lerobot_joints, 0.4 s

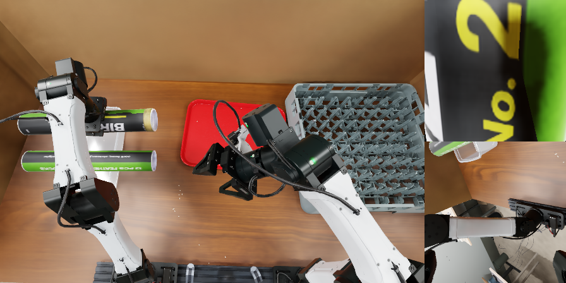R joints 37 95 111 -77 -40 60, 219 54 357, -10 74 -66, -27 -66 -70, 90. L joints 20 124 133 -86 -5 -73, 426 409 222, 18 15 -97, 98 4 19, 68. Camera 75 54 891, 41 0 -91, 3 -100 1
{"right_j1.pos": 36.5, "right_j2.pos": 94.7, "right_j3.pos": 111.3, "right_j4.pos": -77.4, "right_j5.pos": -40.3, "right_j6.pos": 60.4, "right_grip.pos": 96, "left_j1.pos": 19.7, "left_j2.pos": 123.9, "left_j3.pos": 132.6, "left_j4.pos": -86.1, "left_j5.pos": -5.0, "left_j6.pos": -73.0, "left_grip.pos": 73}

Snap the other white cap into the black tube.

{"right_j1.pos": 36.5, "right_j2.pos": 94.7, "right_j3.pos": 111.3, "right_j4.pos": -77.4, "right_j5.pos": -40.3, "right_j6.pos": 60.4, "right_grip.pos": 97, "left_j1.pos": 17.4, "left_j2.pos": 134.8, "left_j3.pos": 142.1, "left_j4.pos": -84.6, "left_j5.pos": -12.2, "left_j6.pos": -75.1, "left_grip.pos": 30}
